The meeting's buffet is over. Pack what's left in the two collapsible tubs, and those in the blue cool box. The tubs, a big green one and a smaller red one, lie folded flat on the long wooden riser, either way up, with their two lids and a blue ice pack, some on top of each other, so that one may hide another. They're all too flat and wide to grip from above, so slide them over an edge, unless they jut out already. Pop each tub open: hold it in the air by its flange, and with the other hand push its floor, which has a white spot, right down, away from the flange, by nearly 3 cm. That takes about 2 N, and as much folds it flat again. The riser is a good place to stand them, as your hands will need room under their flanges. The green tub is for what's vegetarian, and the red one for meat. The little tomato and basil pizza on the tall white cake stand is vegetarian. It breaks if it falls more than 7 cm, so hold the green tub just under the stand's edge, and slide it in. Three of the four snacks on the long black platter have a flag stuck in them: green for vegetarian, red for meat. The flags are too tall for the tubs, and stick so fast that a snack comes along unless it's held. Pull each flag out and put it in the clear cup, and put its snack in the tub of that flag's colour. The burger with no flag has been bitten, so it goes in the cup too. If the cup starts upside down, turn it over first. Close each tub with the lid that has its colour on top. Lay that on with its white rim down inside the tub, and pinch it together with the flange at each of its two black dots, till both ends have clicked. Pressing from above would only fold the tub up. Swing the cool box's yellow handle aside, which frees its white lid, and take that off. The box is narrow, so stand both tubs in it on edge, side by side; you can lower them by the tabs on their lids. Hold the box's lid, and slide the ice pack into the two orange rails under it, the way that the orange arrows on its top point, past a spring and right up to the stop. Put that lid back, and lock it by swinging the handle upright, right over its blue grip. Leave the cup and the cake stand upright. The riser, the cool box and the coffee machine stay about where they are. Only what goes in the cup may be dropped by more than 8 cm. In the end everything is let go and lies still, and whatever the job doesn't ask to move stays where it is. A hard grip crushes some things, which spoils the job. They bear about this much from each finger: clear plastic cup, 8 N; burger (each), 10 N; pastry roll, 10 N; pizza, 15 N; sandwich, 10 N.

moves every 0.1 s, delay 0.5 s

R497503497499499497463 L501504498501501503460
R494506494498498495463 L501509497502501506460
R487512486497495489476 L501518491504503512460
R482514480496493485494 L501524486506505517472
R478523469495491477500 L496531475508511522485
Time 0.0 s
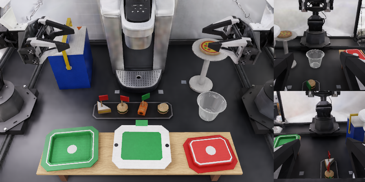C548 R540587377400495499499506600061 L455586375600495498498498400061

R476530462494490471500 L493534468510515526500
R480532458495489469500 L484534460511521527500
R487522468498495478500 L488519471507516517500
R489525466501497476500 L484518468505518517500
R492533460507497471500 L476517462505523519500
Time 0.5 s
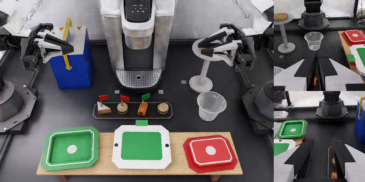C548 R536594372401511492494509599024 L455594373599513495494502400000

R495541452512495466500 L466520453507531522500
R502541452515498466500 L461514452505533519500
R507540454516501467500 L459509455503533517500
R505536456513500469500 L462502463502529513500
R501533459510499470500 L467498470501524510500
